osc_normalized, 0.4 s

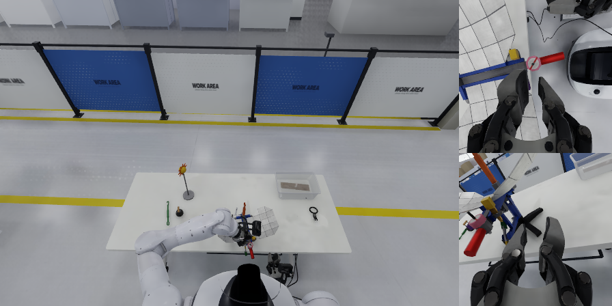R 310 -176 148, 99 13 2, 13 -91 -39, 27. L 344 -39 238, 1 -52 -85, -100 5 -4, 13. Camera -101 44 1323, 70 2 -71, 3 -100 0

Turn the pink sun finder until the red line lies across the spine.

[0.000, 0.000, 0.000, 0.000, 0.000, 0.000, 0.55, 0.024, -0.011, -0.096, 0.052, 0.029, -0.222, 0.78]
